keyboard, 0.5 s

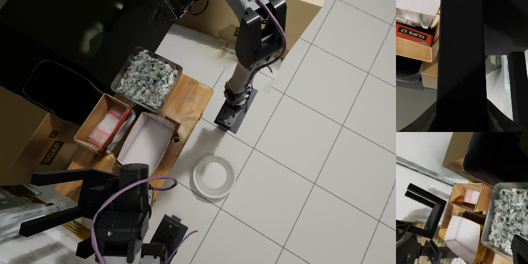R -123 540 421, -80 39 -46, 2 77 63, 80. L -240 605 -52, -62 76 20, -18 12 -98, 30. Camera 1260, 0 98 18, 100 0 0

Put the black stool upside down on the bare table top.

R> d1 L> d21 f56 s19 k2 e13 j8 x30
